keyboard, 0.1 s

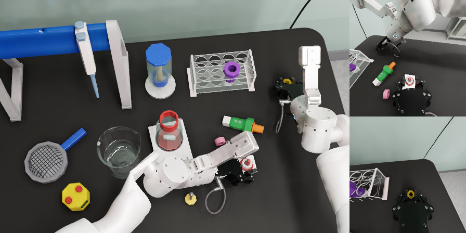R 294 987 521, -2 62 79, 100 0 2, 23. L 172 978 298, 76 58 29, 35 0 -94, 36. Camera 1007, 0 92 39, 100 0 0

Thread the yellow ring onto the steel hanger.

R> a7 r13 s10 q2 x11 L> a7 r16 s2
